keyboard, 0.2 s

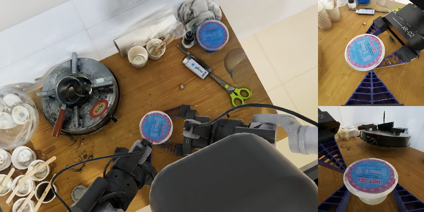R -3 1086 127, -96 26 11, 12 0 99, 74. L -24 1067 77, 44 63 64, 83 0 -56, 0. Camera 1113, 0 99 17, 100 0 0

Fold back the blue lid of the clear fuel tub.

R> x13 L> a1 r10 w2
